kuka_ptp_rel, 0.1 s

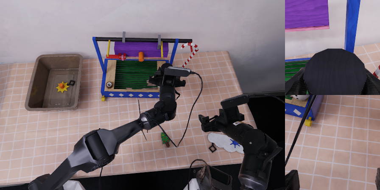R joints -30 43 -41 29 63 -49, 205 -307 228, 61 11 -78, 20 -98 1, 73. L joints -63 138 -125 70 52 -85, 423 -178 196, 91 -16 -37, -19 -98 -3, 52. Camera 4 -29 856, 43 -5 -90, -8 -100 2

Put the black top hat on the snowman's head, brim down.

R: GRIP(74.0)
L: GRIP(44.6)
